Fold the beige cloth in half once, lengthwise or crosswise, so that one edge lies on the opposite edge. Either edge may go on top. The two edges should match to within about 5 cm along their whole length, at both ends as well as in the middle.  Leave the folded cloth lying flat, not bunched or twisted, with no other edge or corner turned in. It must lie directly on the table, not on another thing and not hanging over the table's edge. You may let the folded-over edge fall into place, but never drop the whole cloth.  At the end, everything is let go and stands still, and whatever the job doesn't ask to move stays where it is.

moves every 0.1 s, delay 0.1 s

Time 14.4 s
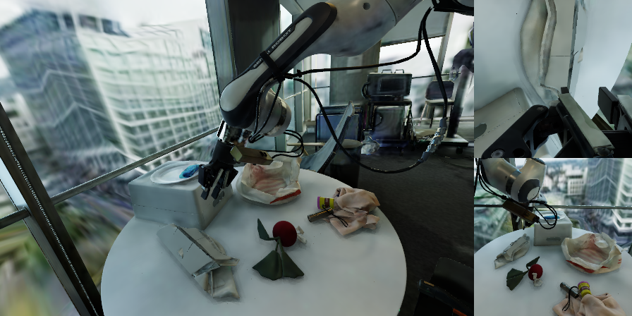C520 R468578376451586487441456432036e589469331

R511502500502501494500
R511502500502501494500
R510502500502501494500
R510502500502501494500
R510502500502501494500
R511502500502501494500
R511502500502501494500
R509501500502501495500
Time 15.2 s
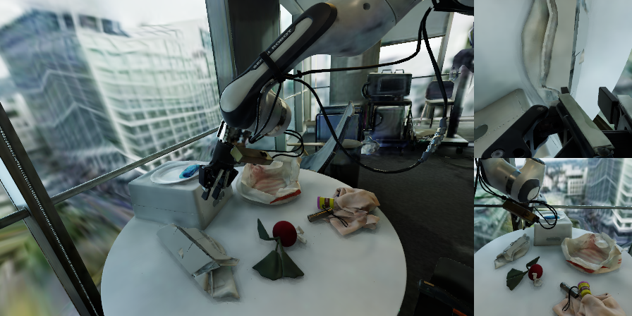C520 R469579376452587487440457432036e589469331

R508500500501501496500
R508500500501501496500
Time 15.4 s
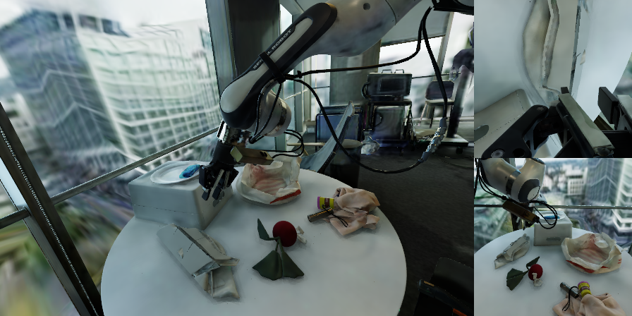C520 R469579376453587487440458432036e588469330

R508500500501501496500
R508500500501501496500
R508500500501501496500
R508499500501501496500
R506499500502501497500
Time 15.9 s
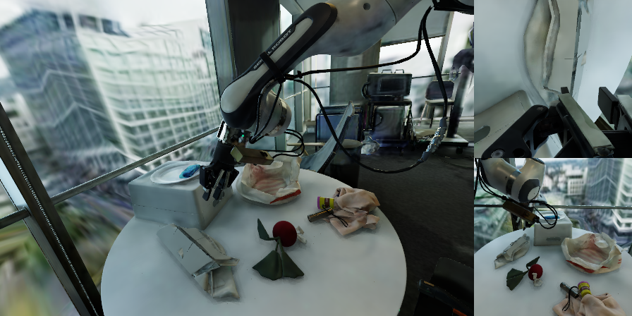C520 R469579376454588487439458432036e588469330

R504499499
R504500499
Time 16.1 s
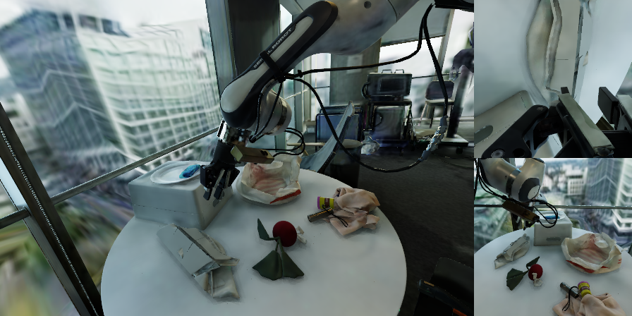C520 R470579377454588488439459432036e588469330

R504501499
R503501499
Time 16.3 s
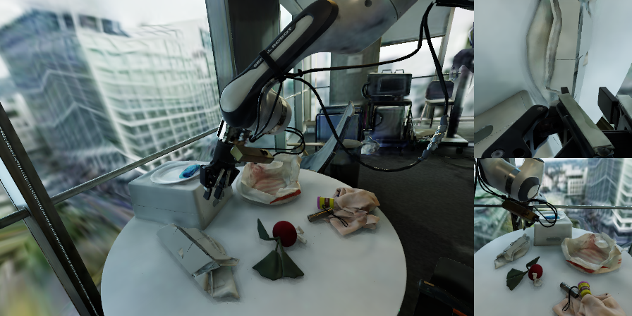C520 R470578376455588488439459432036e588468329

R503501499
R503501499
R503501499
R503501500
R503501500
R502500500
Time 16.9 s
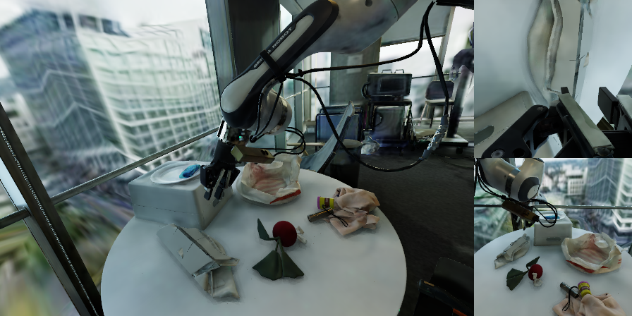C520 R470579376455589488438460432036e588468329

hold
hold
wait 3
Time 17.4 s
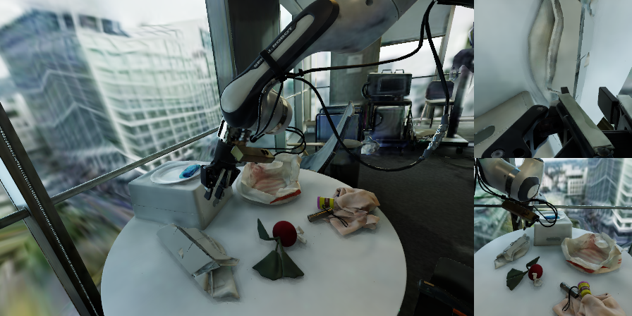C520 R471579376455589489438460432036e588468329

hold
hold
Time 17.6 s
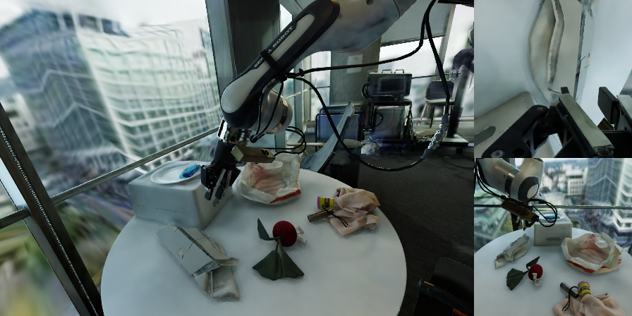C520 R471579376456589489438460432036e588468329

done
